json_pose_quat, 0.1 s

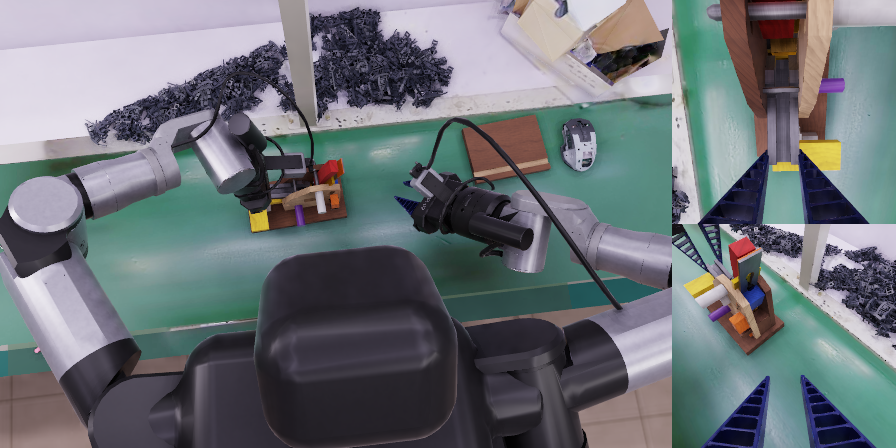R 337 -173 136, 49 60 -63, 78 -63 0, 33. L 377 101 97, 1 -18 -98, -100 -6 0, 30. Camera 82 -11 1159, 20 -2 -98, -11 -99 0
{"right": {"position": [0.337, -0.173, 0.136], "rotation": [0.184, -0.815, -0.391, -0.387], "gripper": 0.033}, "left": {"position": [0.377, 0.101, 0.097], "rotation": [0.062, 0.723, -0.684, 0.065], "gripper": 0.030}}

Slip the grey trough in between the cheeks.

{"right": {"position": [0.336, -0.173, 0.135], "rotation": [0.184, -0.815, -0.390, -0.386]}, "left": {"position": [0.377, 0.103, 0.092], "rotation": [0.078, 0.721, -0.683, 0.085], "gripper": 0.000}}
